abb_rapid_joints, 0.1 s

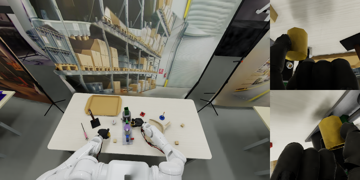R joints -62 -62 37 -74 -33 -11 2, 494 -9 54, -11 83 -55, -99 -13 1, 37, tips 8 -113 206, 12 -162 200, -3 -123 128, 10 -123 116, 29 -121 107. L joints 118 -30 -75 -126 45 27 -12, 349 234 92, 14 -45 -88, 95 31 -1, 36, tips -7 121 222, -7 165 205, -14 122 126, 0 125 114, 14 123 106. Camera -74 -20 1255, 66 1 -75, 5 -100 3
T_ROB_R: MoveAbsJ [-62.0,-61.9,36.9,-73.5,-33.4,-10.9,2.0], vmax, fine, tool0;
T_ROB_R: g_MoveTo 37.1;
T_ROB_R: Set_thumb [7.8,-113.2,205.7];
T_ROB_R: Set_index [12.1,-161.9,199.7];
T_ROB_R: Set_middle [-3.3,-123.2,128.0];
T_ROB_R: Set_ring [9.8,-123.2,116.2];
T_ROB_R: Set_little [29.2,-121.0,107.3];
T_ROB_L: MoveAbsJ [118.3,-30.5,-75.5,-125.7,44.6,27.1,-11.9], vmax, fine, tool0;
T_ROB_L: g_MoveTo 36.0;
T_ROB_L: Set_thumb [-7.5,121.3,222.3];
T_ROB_L: Set_index [-7.2,165.3,205.2];
T_ROB_L: Set_middle [-13.9,122.4,125.7];
T_ROB_L: Set_ring [-0.2,124.9,114.2];
T_ROB_L: Set_little [14.3,123.2,105.6];

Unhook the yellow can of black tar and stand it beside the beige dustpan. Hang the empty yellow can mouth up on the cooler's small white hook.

T_ROB_R: MoveAbsJ [-62.1,-60.5,37.6,-74.2,-32.6,-11.7,2.2], vmax, fine, tool0;
T_ROB_R: g_MoveTo 31.3;
T_ROB_R: Set_thumb [7.7,-113.1,205.7];
T_ROB_L: MoveAbsJ [118.3,-30.4,-75.5,-125.7,44.6,27.1,-11.9], vmax, fine, tool0;
T_ROB_L: g_MoveTo 31.3;
T_ROB_L: Set_thumb [-7.7,121.1,222.3];
